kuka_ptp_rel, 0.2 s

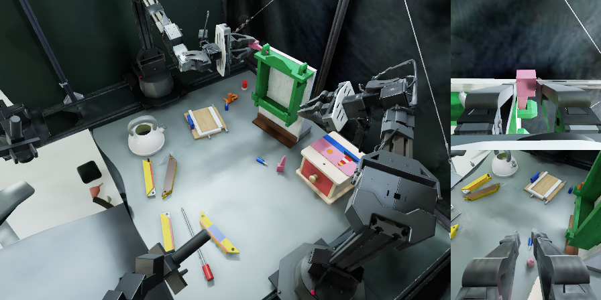R joints -60 -13 21 55 82 86, 164 -158 283, -38 71 -59, 89 46 -2, 11. L joints 0 -2 29 92 86 153, 215 130 313, 100 -9 0, 0 1 100, 21. Camera -311 -529 794, 35 55 -76, 84 -55 -1

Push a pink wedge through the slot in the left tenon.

R: PTP_REL {A1 -0.61, A2 3.13, A3 1.38, A4 7.08, A5 -0.77, A6 -0.61}
R: GRIP(0.4)
L: GRIP(0.0)
